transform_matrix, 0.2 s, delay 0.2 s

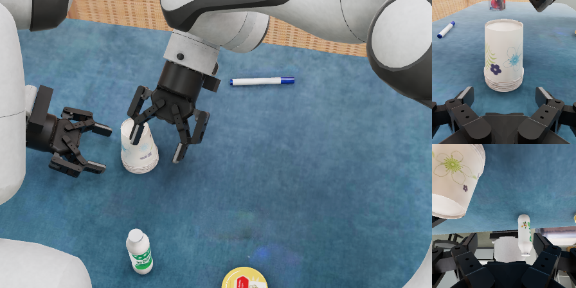R 378 176 126, -72 21 -66, -25 -97 -4, 77. L 421 303 32, 18 -87 -45, -98 -20 1, 85. Camera -166 -49 892, 60 13 -79, 21 -98 0
right matrix: 0.648 -0.252 -0.719 0.378 -0.137 -0.967 0.215 0.176 -0.750 -0.041 -0.661 0.126; gripper: 0.077
left matrix: 0.096 -0.980 0.175 0.421 -0.444 -0.199 -0.874 0.303 0.891 0.006 -0.454 0.032; gripper: 0.085

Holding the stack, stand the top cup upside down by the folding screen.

right matrix: 0.876 -0.208 -0.436 0.438 -0.188 -0.978 0.089 0.229 -0.445 0.004 -0.896 0.155
left matrix: 0.096 -0.980 0.175 0.421 -0.444 -0.200 -0.874 0.303 0.891 0.006 -0.454 0.032
